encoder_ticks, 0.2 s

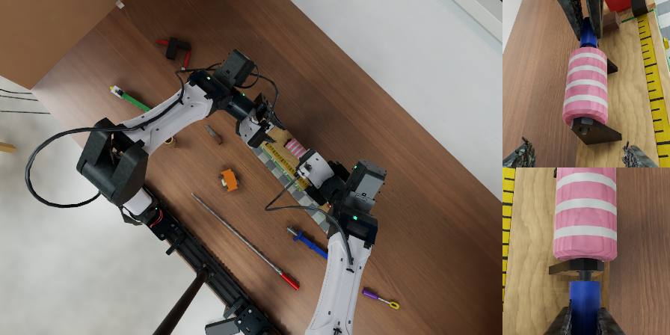R joints 22 112 88 -38 -27 -64, 406 7 145, 21 59 -78, 97 -2 25, 13. L joints 5 104 72 -35 63 100, 393 137 170, 25 -87 -42, -87 -1 -49, 44. Camera 236 56 911, 7 8 -99, 72 -69 -1
2302,3321,3052,1618,1738,1323,13,2105,3237,2864,1647,2769,3181,44

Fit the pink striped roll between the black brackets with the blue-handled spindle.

2316,3321,3054,1628,1751,1340,0,2105,3237,2864,1647,2769,3181,46
